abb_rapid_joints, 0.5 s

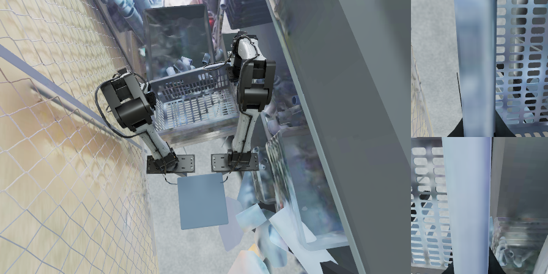R joints -3 123 91 -65 3 -12, 376 -169 169, -11 -4 -99, 17 -99 2, 11. L joints 26 112 60 -45 11 16, 274 238 118, -1 -23 -97, 19 -96 22, 11. Camera -98 14 1027, 24 -3 -97, -3 -100 2
T_ROB_R: MoveAbsJ [-3.1,122.9,91.3,-64.7,2.8,-12.5], vmax, fine, tool0;
T_ROB_R: g_MoveTo 10.8;
T_ROB_L: MoveAbsJ [26.2,111.8,60.0,-44.8,11.5,16.1], vmax, fine, tool0;
T_ROB_L: g_MoveTo 10.8;

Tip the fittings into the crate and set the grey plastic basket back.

T_ROB_R: MoveAbsJ [-3.0,125.0,90.9,-62.6,1.3,-13.6], vmax, fine, tool0;
T_ROB_R: g_MoveTo 0.0;
T_ROB_L: MoveAbsJ [26.0,112.0,59.8,-43.0,9.9,15.7], vmax, fine, tool0;
T_ROB_L: g_MoveTo 0.0;
